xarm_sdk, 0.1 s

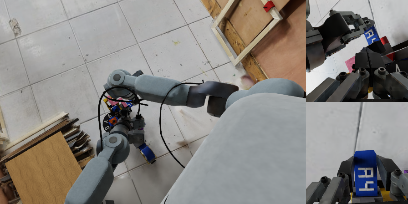R 423 -213 64, -2 -14 -99, -95 30 -2, 31. L 400 -149 143, 37 -59 -72, -45 56 -69, 1. Camera 124 44 1181, 19 -26 -95, -80 -60 0
right.set_servo_cartesian([422.9, -213.1, 64.4, -178.6, -8.3, -107.8])
right.set_gripper_position(264)
left.set_servo_cartesian([400.5, -149.1, 143.4, -135.9, -3.3, -144.8])
left.set_gripper_position(9)

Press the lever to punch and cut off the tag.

right.set_gripper_position(0)
left.set_servo_cartesian([400.1, -145.9, 149.5, -135.9, -3.2, -145.4])
left.set_gripper_position(22)
